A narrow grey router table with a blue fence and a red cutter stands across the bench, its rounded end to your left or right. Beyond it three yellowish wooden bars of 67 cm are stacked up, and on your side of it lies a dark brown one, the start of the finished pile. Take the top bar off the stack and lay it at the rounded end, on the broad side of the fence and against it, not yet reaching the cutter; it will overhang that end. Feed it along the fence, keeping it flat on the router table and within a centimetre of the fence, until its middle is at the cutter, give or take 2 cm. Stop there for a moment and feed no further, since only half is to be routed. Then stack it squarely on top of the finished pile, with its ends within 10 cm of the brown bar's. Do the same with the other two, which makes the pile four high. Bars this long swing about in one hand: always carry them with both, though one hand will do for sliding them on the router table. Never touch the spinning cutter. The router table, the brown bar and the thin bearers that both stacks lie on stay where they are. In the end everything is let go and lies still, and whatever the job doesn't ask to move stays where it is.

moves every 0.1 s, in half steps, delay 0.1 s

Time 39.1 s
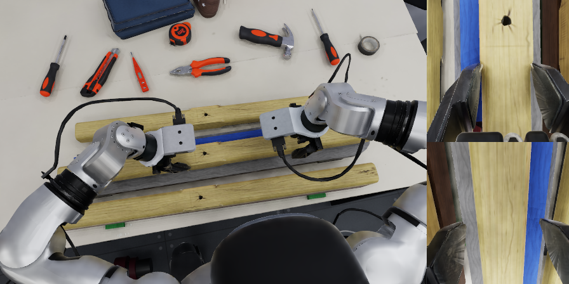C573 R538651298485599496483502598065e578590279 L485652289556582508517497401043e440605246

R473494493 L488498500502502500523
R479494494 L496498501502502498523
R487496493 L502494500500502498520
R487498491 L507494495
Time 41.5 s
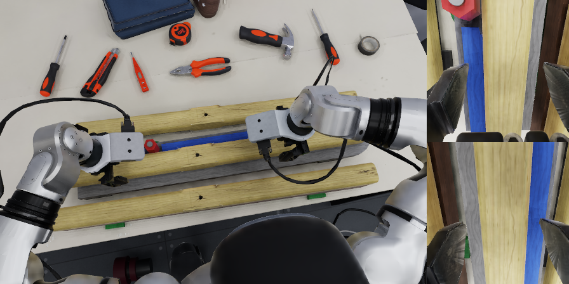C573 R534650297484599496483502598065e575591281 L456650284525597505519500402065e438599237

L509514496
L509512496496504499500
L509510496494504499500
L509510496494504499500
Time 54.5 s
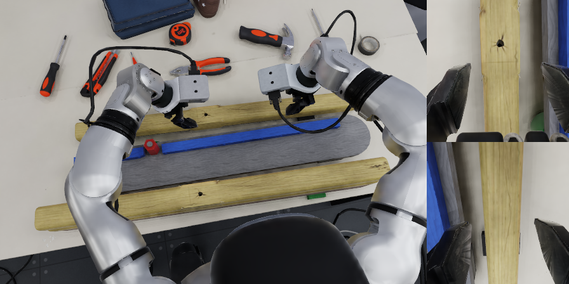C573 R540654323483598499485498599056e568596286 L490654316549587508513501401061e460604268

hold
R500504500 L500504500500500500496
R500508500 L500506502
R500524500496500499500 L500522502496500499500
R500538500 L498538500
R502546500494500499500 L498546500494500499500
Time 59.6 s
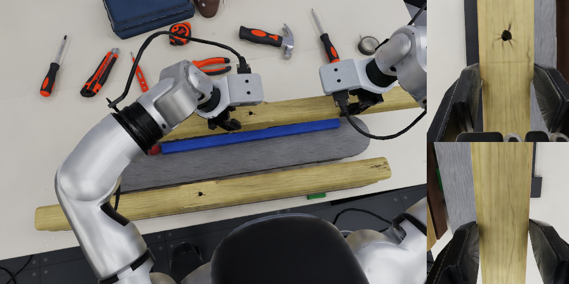C573 R568635310481598498485499599043e586587269 L519636303550586508513501401043e467592269

R626512461496494497490 L626506451495494503490
R611510483498494498490 L613506475496494501490
R601510495 L600506491
R573524504 L571520502
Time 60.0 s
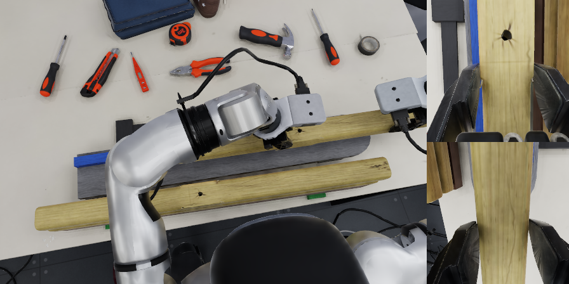C573 R587636306483598497483500599043e591589262 L538637297549587508516500401043e479592272

R549536508 L551532502
R526548505 L524546503e523542507
R512556502 L509556504e509548508
R502556502 L502554502
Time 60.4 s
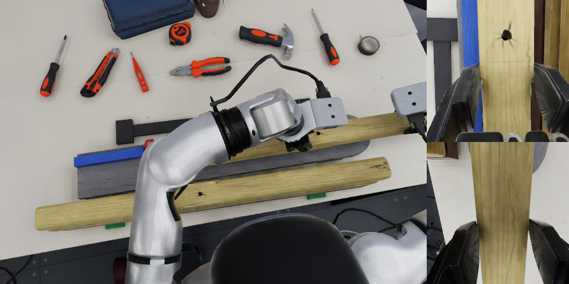C573 R596644307484599496482501598043e590592267 L546644298550586507517498401043e488597273

R499552506 L497550506
R498538510 L498540512
R497528514 L497528514
R498516510 L498518510
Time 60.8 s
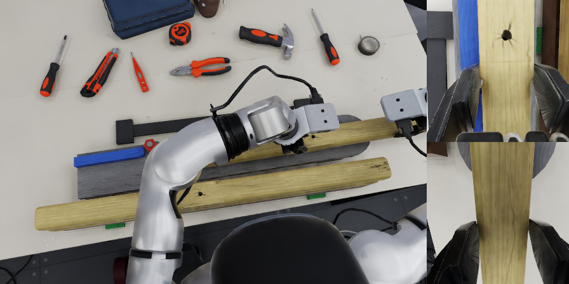C573 R595650308484599496482501598043e589595269 L546649299550587507517498401043e488602274

R499512504 L499514506
R499514504 L499516504
R497516504 L497518504
R495516505 L498516502
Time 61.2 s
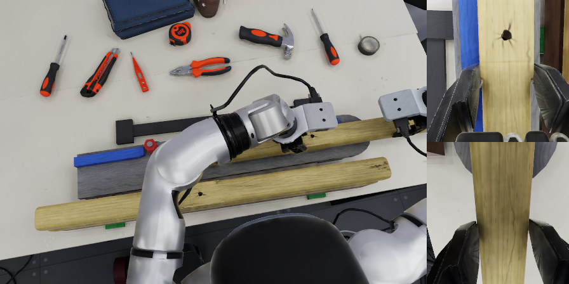C573 R596652308484599495482502598043e589597270 L546651300550586505516496401043e489602274

R495512505 L496514501
R495510503 L496512501
R495508505 L498510502
R495508503 L495510503
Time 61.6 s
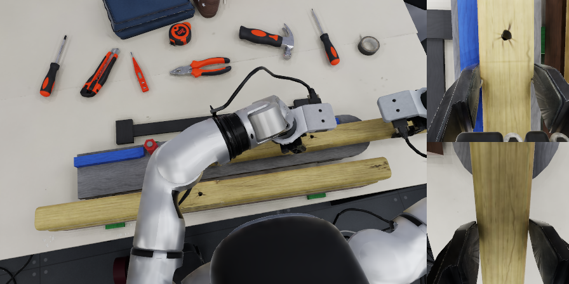C573 R596652308484599495482502598043e588597270 L546652299550586505516496401043e489603274

R495508505 L496510501
R495508505 L498510502
R495508503 L498510502
R495508503 L495510503
R495508505 L498510502
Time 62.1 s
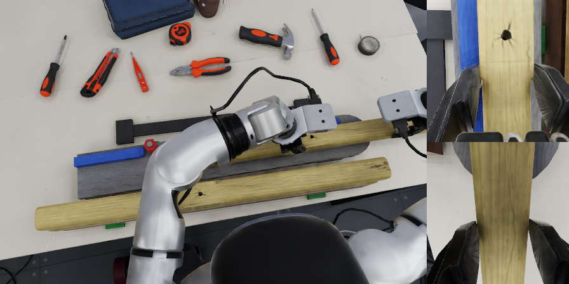C573 R596652308484599495482502598043e588597270 L546652299550586506516497401043e489603274

R495508505 L498508502
R495506505 L496510501
R495506505 L496510501
R495506503 L498510502
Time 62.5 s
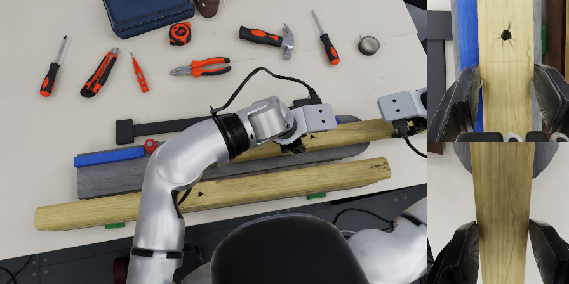C573 R596652308484599495482502598043e588597270 L546652299550586506516497401043e489603274

R495506505 L498508502
R495506503502500502523 L498504502
R495506503502500502523 L496502501
R491504502500500502520 L494500499
R489500494 L490500498
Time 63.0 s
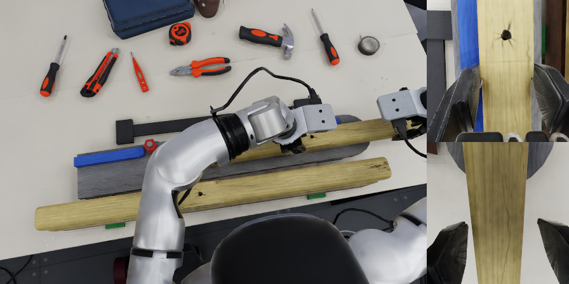C573 R595653309484599497482500598063e589597270 L546652299550586506516498401043e488603274

R475494491 L476500497
R466486487 L464500495
R449492482 L449500490
R434498481 L435500487
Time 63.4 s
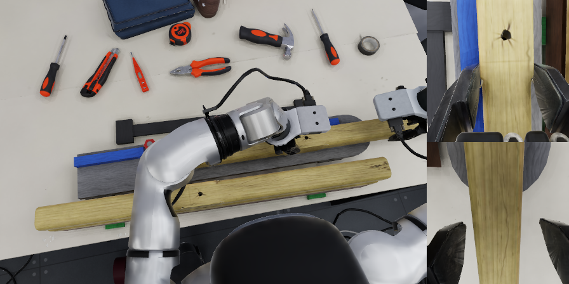C573 R591650309482598498483499599065e590594268 L542652299550587506515498401043e484603274

R422504481 L425500485
R418504482 L423500485
R416502482 L422500483
R416500484 L421500485
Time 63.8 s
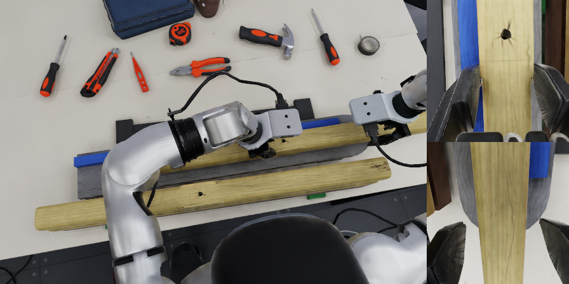C573 R579651306483598496483501599065e591591265 L529652297550586506515498401043e471603273

R414498483 L419500486
R413498485 L423500485
R409498484 L423500485
R410498482 L423500485
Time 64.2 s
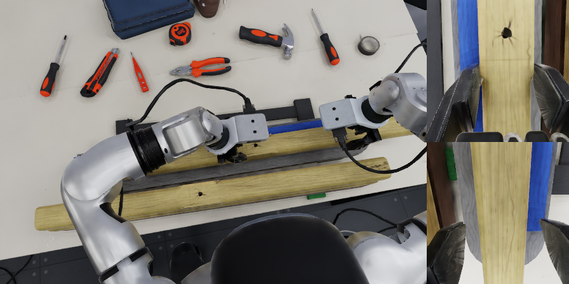C573 R565651303484599496483501598065e589589266 L514652294549587506517497401043e458602267

R410496482 L423498487
R412496481 L425498485
R414494481 L427498486e455506450
R414494481 L427498488e459508449
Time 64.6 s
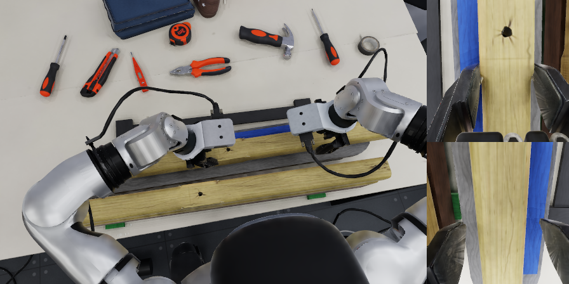C573 R551651301484599496482502598065e584589272 L500652291549587506517497401043e448600258

R416494482 L429498488
R418494482e458512539 L431496489
R436494485e466512530 L449496492
R447492490 L463496493
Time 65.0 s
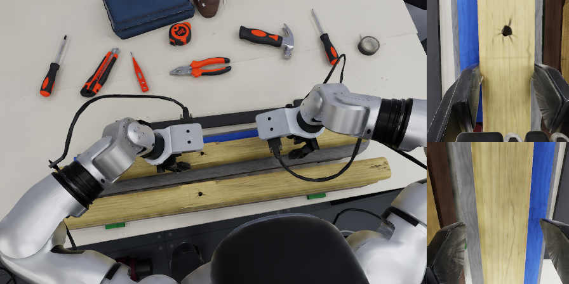C573 R537652298485599495482502598065e577589279 L487652289549587506517498401042e442601250

R467490493 L484496497500500498523
R477492493 L494496499500500498523
R484492497 L504494501501502496520
R483492495 L511492496499504496500
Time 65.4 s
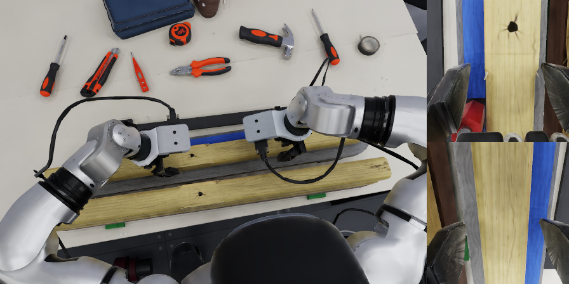C573 R532651297485599495483502599065e573590282 L482652289547588509518500402064e441600247

R485492495 L511476496497504495500
R485492495 L511458494497504495500
R484492497 L511446494496502497500
R484494497 L514444492496502499500
